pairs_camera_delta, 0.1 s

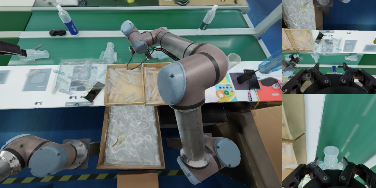R 69 -323 889, 49 16 86, -30 -89 33, 87. L -460 -144 401, -4 -14 99, -100 4 -3, 88. Camera 755, 2 -36 -93

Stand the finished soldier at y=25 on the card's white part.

R: position x=+9 y=+5 z=+20 rotation rx=+0.0 ry=+0.1 rz=+0.0 grip=+1 | L: grip=+1
